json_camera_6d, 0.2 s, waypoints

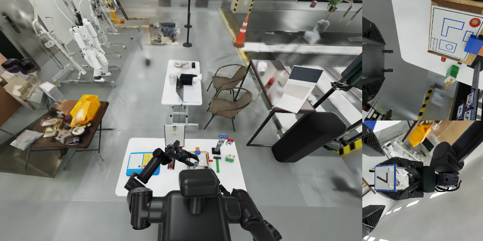R 154 376 1092, -66 -70 26, 61 -71 -37, 80. L 117 331 1135, 78 48 40, 62 -69 -38, 56. Camera 1420, 2 -62 -79
{"right": {"position": [0.154, 0.376, 1.092], "rotation": [-0.440, 0.086, -0.894, 0.607, -0.705, -0.367], "gripper": 0.080}, "left": {"position": [0.117, 0.331, 1.135], "rotation": [-0.096, -0.541, 0.836, 0.619, -0.690, -0.375], "gripper": 0.056}}

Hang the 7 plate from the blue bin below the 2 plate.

{"right": {"position": [0.153, 0.376, 1.092], "rotation": [-0.441, 0.086, -0.893, 0.606, -0.706, -0.367], "gripper": 0.080}, "left": {"position": [0.124, 0.331, 1.131], "rotation": [-0.084, -0.524, 0.848, 0.609, -0.700, -0.372], "gripper": 0.043}}
